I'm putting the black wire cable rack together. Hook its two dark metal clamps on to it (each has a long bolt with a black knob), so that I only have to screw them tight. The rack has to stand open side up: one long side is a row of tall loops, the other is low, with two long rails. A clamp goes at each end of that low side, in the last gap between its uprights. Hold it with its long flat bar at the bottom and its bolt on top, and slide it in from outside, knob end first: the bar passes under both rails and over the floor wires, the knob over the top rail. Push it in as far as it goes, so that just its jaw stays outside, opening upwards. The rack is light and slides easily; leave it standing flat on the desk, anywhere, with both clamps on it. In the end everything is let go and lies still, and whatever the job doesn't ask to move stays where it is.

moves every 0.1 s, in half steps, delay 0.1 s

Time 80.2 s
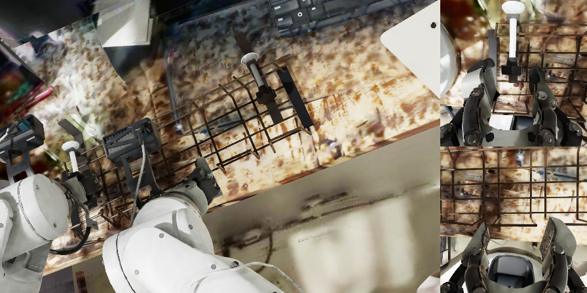C561 R422705323479577561595500532073e497661238 L378705326479586546593503535043e367652222

R507440467 L510430487
R504444474 L507438493e501502494
R502454482 L507448497e509504494
R501476491e493500484 L506472499
R499492497e492500486 L501486506
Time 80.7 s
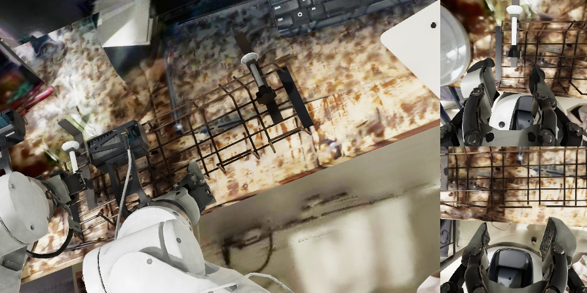C561 R423694318479576561595500532073e500661236 L380694323479586547594503535043e366652221

L499494506
L500496504
L500496504
L499494506
L499494506
L499494506
L499494506
L499494506
L500494507
L501494506
L500496504
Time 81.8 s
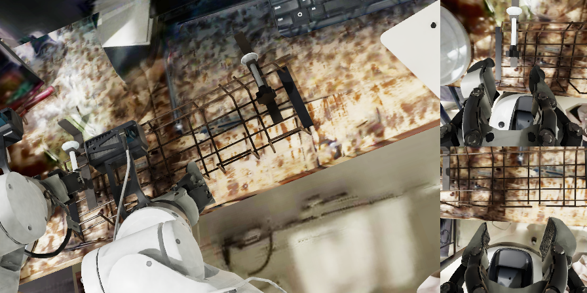C561 R423694318479577561595501532073e499661234 L380693323479586547594503535043e366652221

L500496504
L501496503
L501496503
L501498503
hold
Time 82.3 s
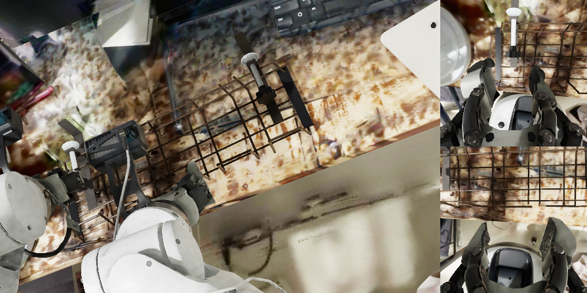C561 R423694318479577561595501532073e499661234 L380693323479586547594503535043e366652221

hold
hold
hold
hold
hold
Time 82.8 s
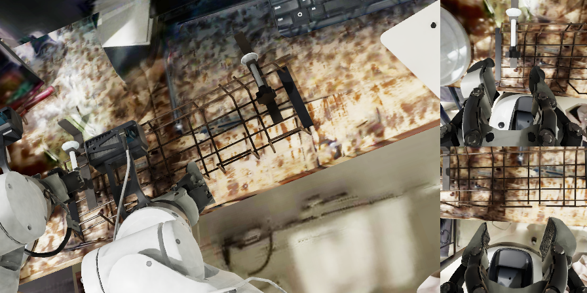C561 R423694318479577561595501532073e499661234 L380693324479586547594503535043e366652221

done
